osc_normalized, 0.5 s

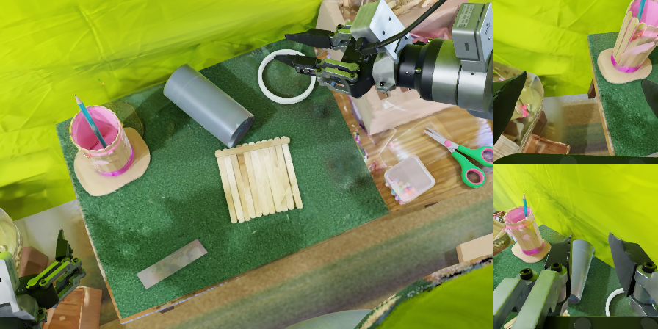R 470 -130 221, 64 68 -37, 69 -71 -11, 30. L 382 256 147, 80 -13 -59, -15 -99 1, 92. Camera 129 59 943, 29 -11 -95, -37 -93 0

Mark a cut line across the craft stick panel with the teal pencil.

[0.082, 0.311, -0.095, 0.031, 0.062, 0.204, 0.35, 0.000, -0.004, 0.002, 0.000, 0.000, 0.000, -1.00]
